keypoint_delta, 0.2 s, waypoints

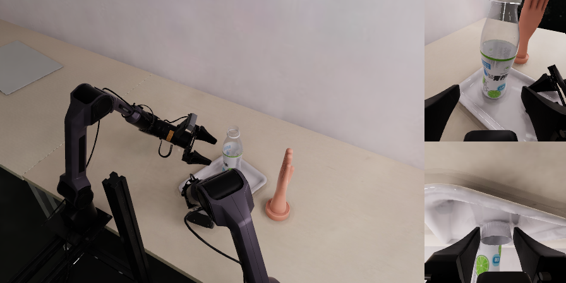R 3 949 741, 25 74 62, -93 0 38, 51. L -12 862 854, 90 40 -18, -18 -3 -98, 99. Camera 970, 0 69 72, 100 1 0

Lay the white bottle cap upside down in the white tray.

R500498497505499499496501502 L499499499499499495502499504
